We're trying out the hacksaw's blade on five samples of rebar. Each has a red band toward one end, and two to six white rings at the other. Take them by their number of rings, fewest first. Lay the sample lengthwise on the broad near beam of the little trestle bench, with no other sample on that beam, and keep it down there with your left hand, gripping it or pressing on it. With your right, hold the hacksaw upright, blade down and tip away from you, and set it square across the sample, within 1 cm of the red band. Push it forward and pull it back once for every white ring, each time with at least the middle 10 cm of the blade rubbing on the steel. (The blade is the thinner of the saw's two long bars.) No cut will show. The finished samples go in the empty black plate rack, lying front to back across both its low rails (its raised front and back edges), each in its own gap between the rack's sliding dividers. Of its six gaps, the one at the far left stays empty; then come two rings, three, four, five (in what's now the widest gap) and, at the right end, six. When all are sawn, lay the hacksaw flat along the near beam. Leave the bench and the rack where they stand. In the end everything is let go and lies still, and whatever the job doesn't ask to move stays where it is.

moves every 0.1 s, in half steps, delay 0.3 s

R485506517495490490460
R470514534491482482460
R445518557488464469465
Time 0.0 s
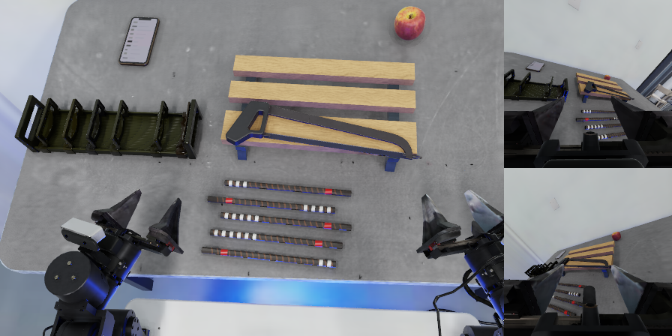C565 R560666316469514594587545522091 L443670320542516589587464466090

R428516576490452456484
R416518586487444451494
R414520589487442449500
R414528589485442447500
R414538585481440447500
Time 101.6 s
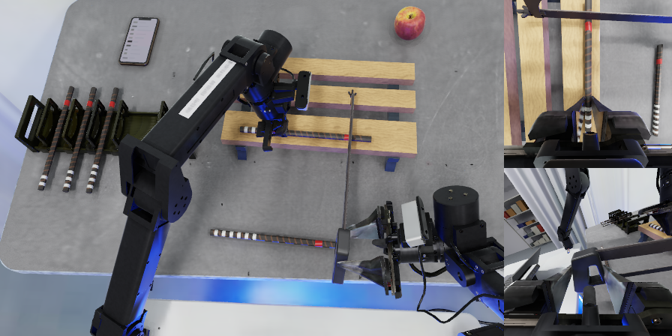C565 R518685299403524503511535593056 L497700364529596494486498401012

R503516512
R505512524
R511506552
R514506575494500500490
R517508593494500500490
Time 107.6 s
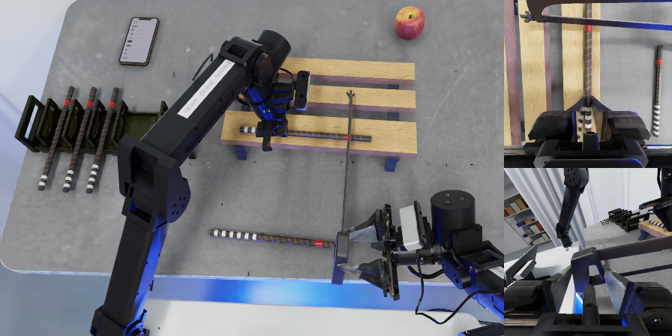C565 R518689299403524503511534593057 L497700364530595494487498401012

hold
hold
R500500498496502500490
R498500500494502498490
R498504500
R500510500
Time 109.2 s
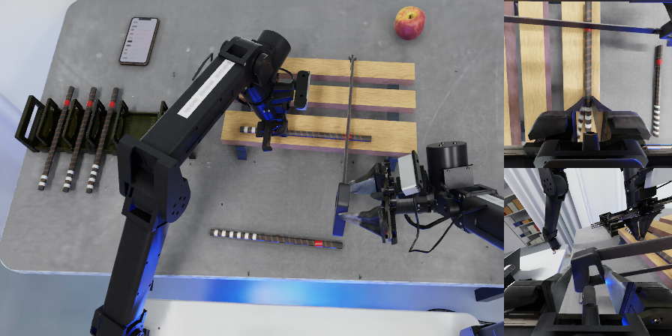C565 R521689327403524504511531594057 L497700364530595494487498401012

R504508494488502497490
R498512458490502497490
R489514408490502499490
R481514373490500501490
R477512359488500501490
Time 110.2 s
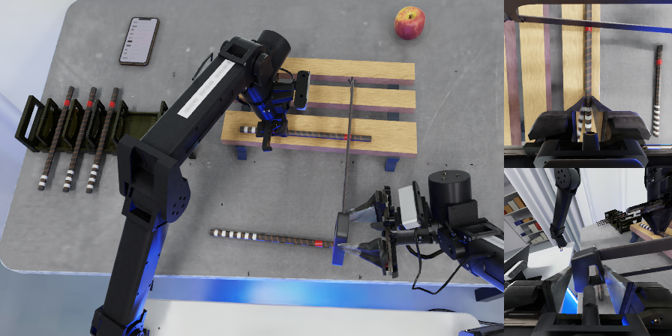C565 R518689303403524503511532594056 L497700364530595494487498401012

R511508556492502498490
R516510579492502498490
R519512597492502498490
R521512603490502499490
R521510597488502499490
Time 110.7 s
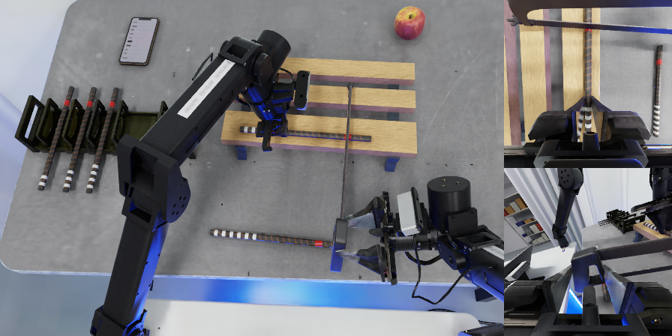C565 R519689310403524504511532594056 L497700364530595494487498401012

R521510589488502499490
R515510561486500499490
R512508537486502497490
R505510490488502497490
R498514458490502497490
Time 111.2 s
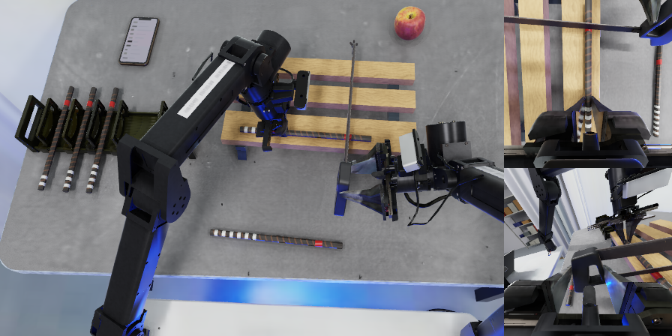C565 R522688335403523504511531594056 L497700364530595494487498401012

R489516408490502497490
R481516373488500499490
R477514357486500501490
R479514361486502501490
R485510395486504499490
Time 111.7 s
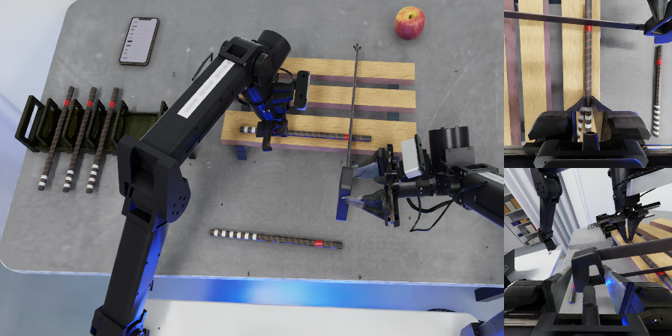C565 R521689322403524504512530595057 L497700364530595494487498401012

R490506428488504499490
R496484466488504499490
R499462486490502499490
R500472496492502498490
R500488500
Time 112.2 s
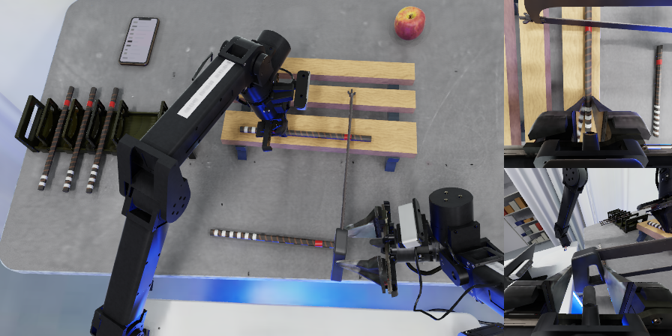C565 R518688299403524504512533594056 L497700364530595494487498401012

hold
hold
hold
hold
R516480507503506490490
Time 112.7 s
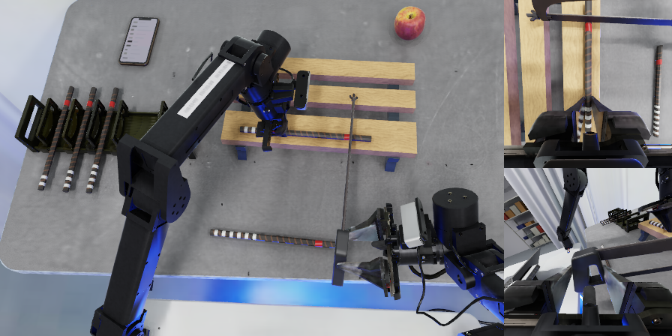C565 R518685299403525503513537592056 L497700364530595494487498401012

R535464512507512480490
R563470519509512476490 L490484495
R581486522503510476490 L480464491
R593500519501504482490 L441456487500482502490
R593504515501500488490 L409450487500464500490
R587500512504498492490 L382458500504442498490
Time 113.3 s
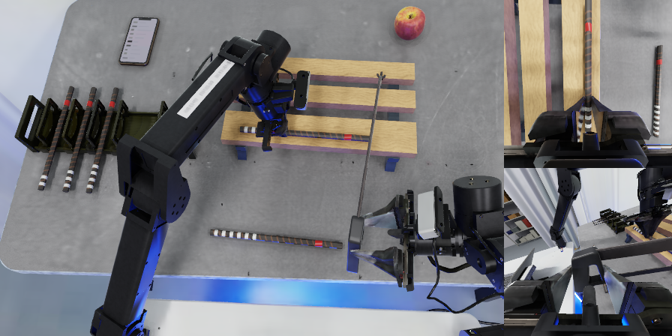C565 R528678305408537514526529592056 L496699364529595494487498401012

R581494510504498494490 L374472510508428498490
R560492505 L368480509506422500490
R540492500500496502490 L370480509506422500490
R514492491 L370478509506422498490
R499492490496500506490 L368480509508422500490
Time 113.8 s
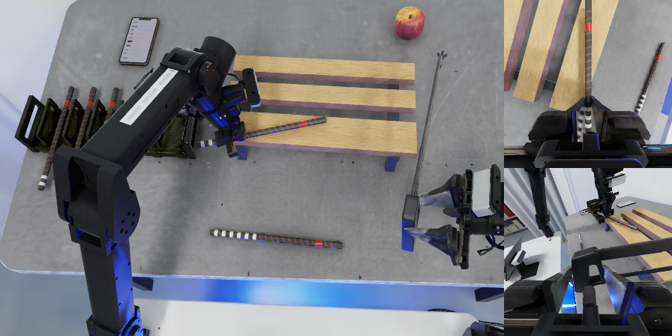C565 R550679312413546519532523592056 L468695360527596505531496405012

R491492488492500506490 L366480507508422500490
R493492488492500506490 L366478507508424502490
R493492488492502506490 L370480509506426502490
R491492490492502508490 L374480508506428502490
R494494494494502506490 L392480506506438502490
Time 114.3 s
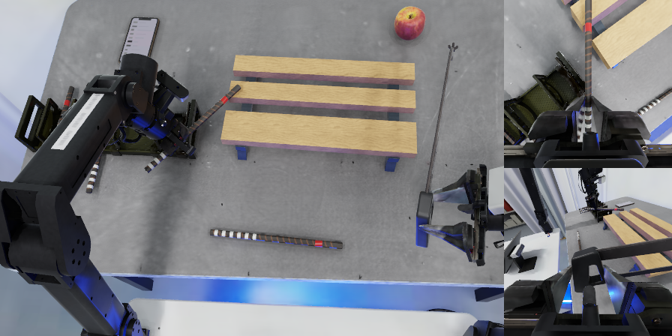C565 R553679313414547518531520593056 L436695359518596521581497441012

R494494496494502506490 L406480505506446504490
R496496498496502506490 L434480505506462504490
R496496498 L452480506506474504490
L474480507508486504490
L486480509508494504490
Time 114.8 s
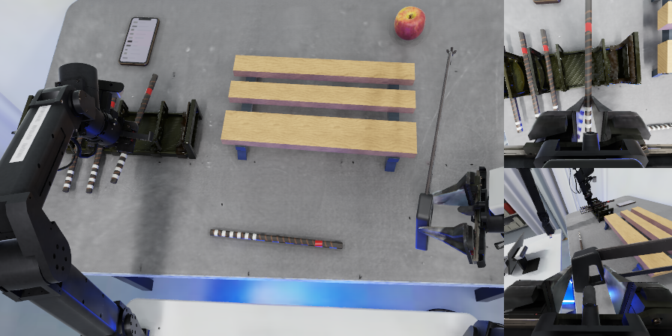C565 R552678312413546517531524592056 L413695359506596526599498484012

L492480508506498504490
L492480506506498504490
L492480506506498504490
L492480506506498504490
L492484506506500504490
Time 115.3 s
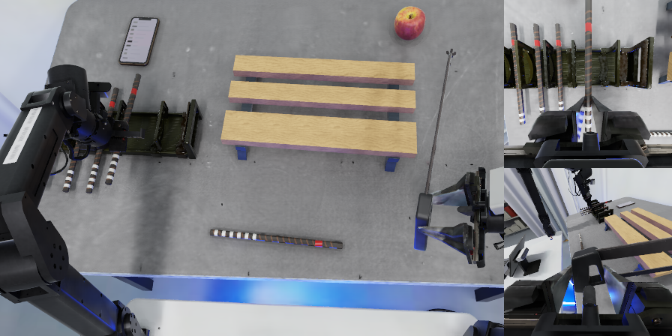C565 R552678311412545517531524592056 L411695359505596526599498490012

L494488506
L496492506
L498494504
hold
hold
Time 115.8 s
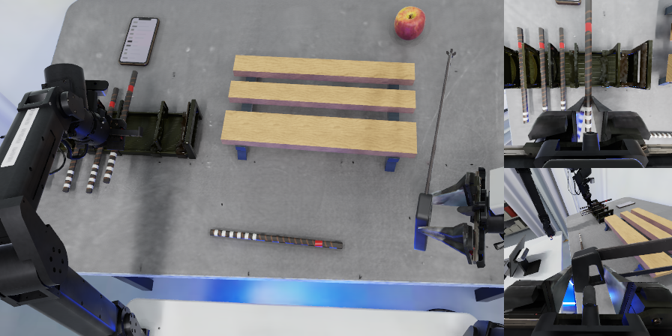C565 R552678311412545517531524592056 L410693359503596529600499490012

hold
hold
L508520500
L516538499500498500490
L516566497
L508582498
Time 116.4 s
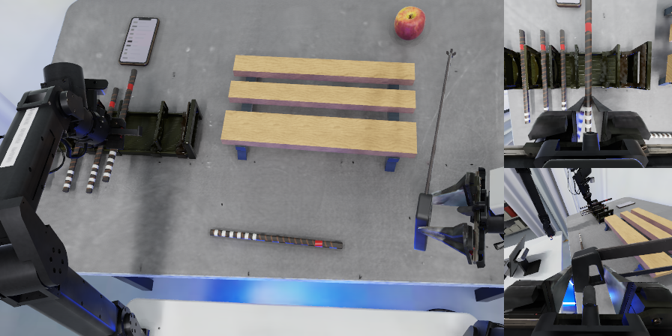C565 R552678311412545517531524592056 L410693360503595530599500490012

L500576500
L500560500
L500546502
L502542498
L502530496
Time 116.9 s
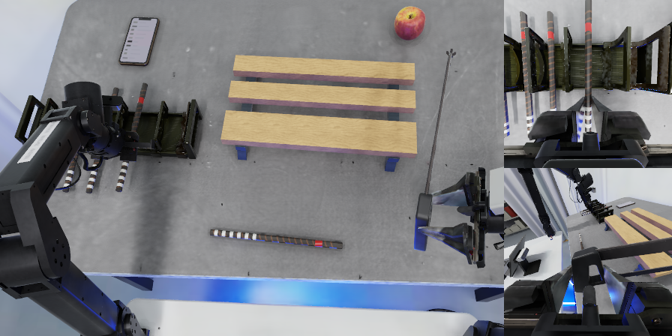C565 R552678311412545517531524592056 L411707360503595530599500490012

L502516496
L502510496
L502510494
L502510494
L502510494
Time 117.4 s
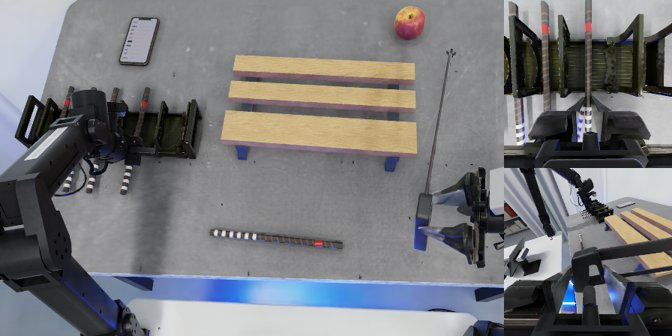C565 R552678311412545517531524592056 L411712360503595531599501490012

L502508494
L502506496
L502504496
L502504496
L502504496
L502504496
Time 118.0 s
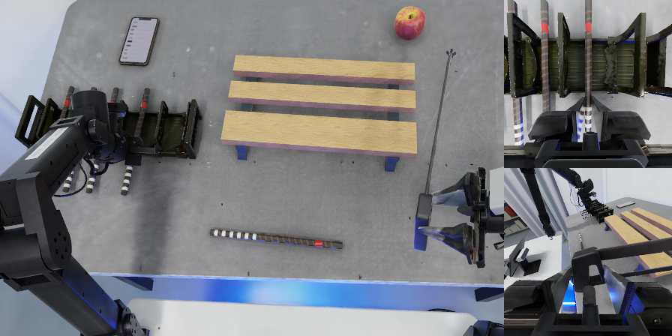C565 R552678311412545517531524592056 L411712360502595531600500491012

L502504496
L502502496
L500502496
L500502496
L502502496
L502502496
L500502496
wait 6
L502502498498500500519
L500502498498500500519
L500500500500500500515
L499492512
L499492512
L498494508
L498494506
L498494506
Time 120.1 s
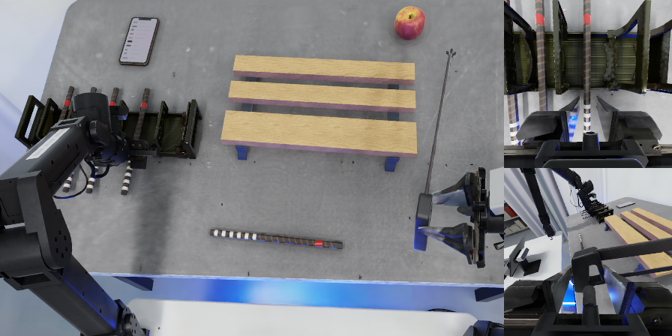C565 R552678311412545517531524592056 L412713358503596528600500491030

L498496504
L498476492
L497458480
L514444461500512500500
L533444446498524500500
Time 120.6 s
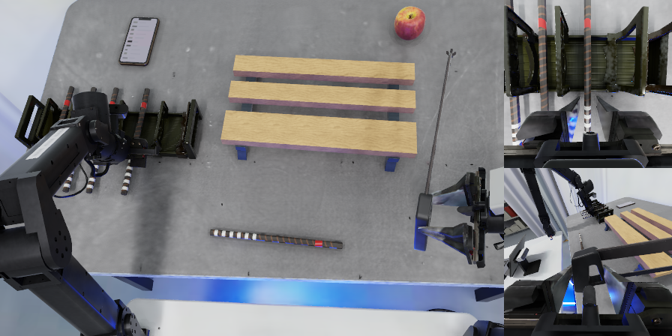C565 R552678311412545517531524592056 L412712359503595530600500491030

L575474432496548500500
L602504423494568500500
L616518422494578500500
L618514426496580498500
L614512428498578500500
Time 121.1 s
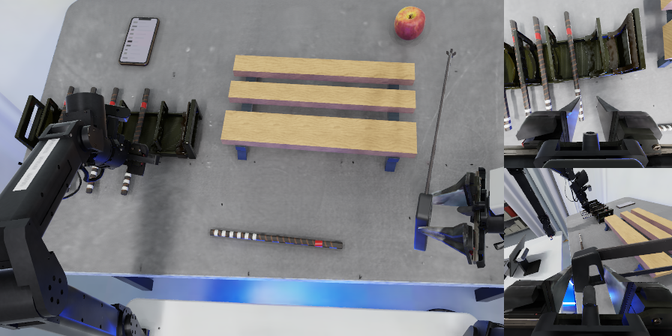C565 R552678311412545517531524592056 L423702348510595529594501465030

L614512424498578500500
L614512424498578500500
L612514424496578500500
L610514424496578500500
L606514424496576500500
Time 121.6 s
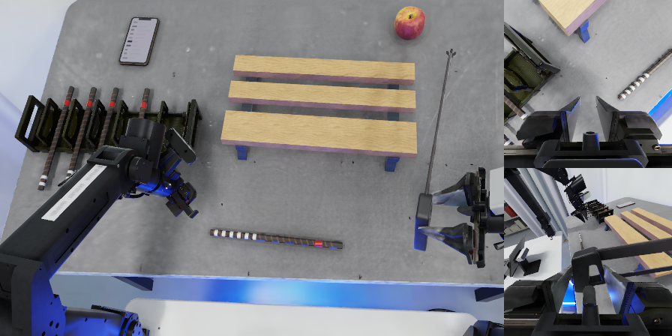C565 R552678311412545517531524592056 L451704332525595517554501416030

L591510435496566500500
L579506446498556500500
L556506459498540500500
L538506468498528500500
L517502483498514500500
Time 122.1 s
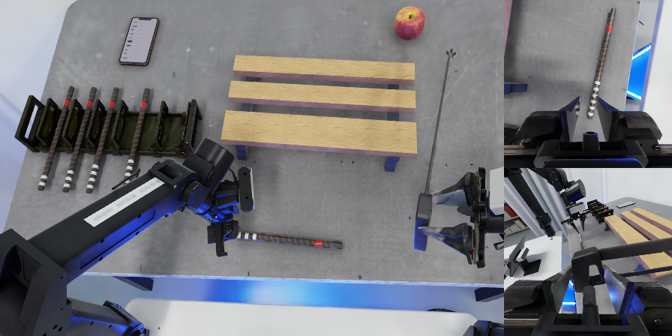C565 R552678311412545517531524592056 L475706317529596500500500400030

L506500492496506500500
L500500496
L500502494
L498502494
L498502494
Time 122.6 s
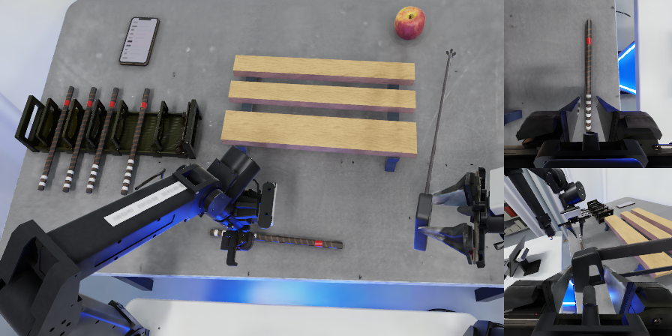C565 R552678311412545517531524592056 L480706314529596497488500401030

L500502496
hold
hold
hold
hold
